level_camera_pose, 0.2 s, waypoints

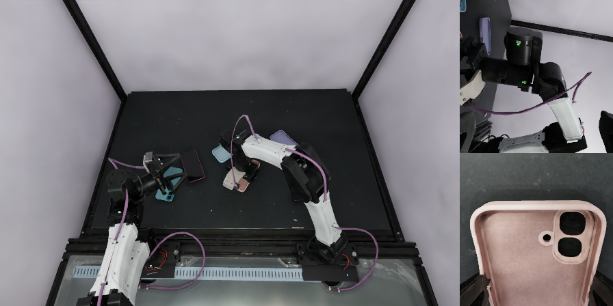R 23 919 446, 0 100 -1, -86 0 52, 76. L -181 707 378, 83 4 56, -5 -99 15, 93. Camera 940, -3 86 52, 100 3 0
R506730361500600499414500552076 L455677345583504556495401515093

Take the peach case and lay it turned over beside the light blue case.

R506730361500600499414501552072
